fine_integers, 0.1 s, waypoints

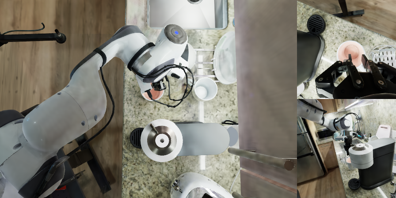R 670 124 145, -26 -9 -96, 11 99 -12, 32. Camera 566 -32 1132, 6 10 -99, 88 -48 1
67011,12361,14538,-1855,-28712,1562,3193

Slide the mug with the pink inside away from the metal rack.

69332,14508,13938,-1804,-28657,1313,3227
